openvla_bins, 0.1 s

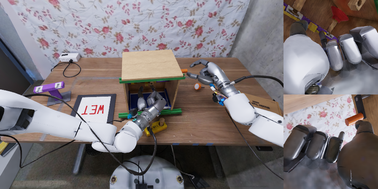R 234 -116 634, -66 -6 75, -46 82 -34, 35, tips -60 -142 229, -58 -185 231, -20 -142 134, -1 -145 130, 17 -145 120. L 24 -36 636, -23 -95 21, 97 -20 16, 34, tips -77 145 216, -77 190 217, -35 150 115, -16 152 116, 7 157 113. Camera 609, -1 -68 -74

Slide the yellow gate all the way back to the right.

128 128 128 128 128 128 100 128 128 128 128 128 128 128 128 128 128 128 128 128 128 128 129 125 131 128 128 128 100 128 128 128 128 128 128 128 128 128 128 128 128 128 128 128
